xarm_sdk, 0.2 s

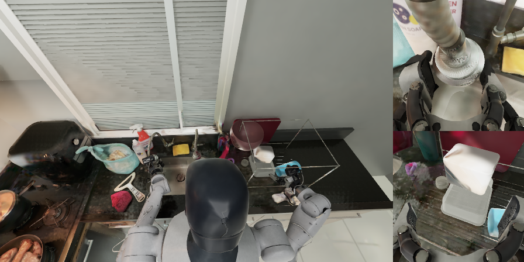R 357 -453 188, 90 35 -27, 37 -93 2, 121. L 488 309 122, 90 32 -30, 35 -93 7, 63. Camera -51 41 1078, 63 -2 -77, -4 -100 -1
right.set_servo_cartesian([356.7, -453.5, 188.0, 175.5, -74.6, 25.7])
right.set_gripper_position(850)
left.set_servo_cartesian([488.5, 308.7, 122.2, 166.0, -72.1, 34.0])
left.set_gripper_position(444)

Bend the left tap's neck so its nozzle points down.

left.set_servo_cartesian([483.5, 303.9, 126.0, 174.9, -71.3, 24.6])
left.set_gripper_position(150)
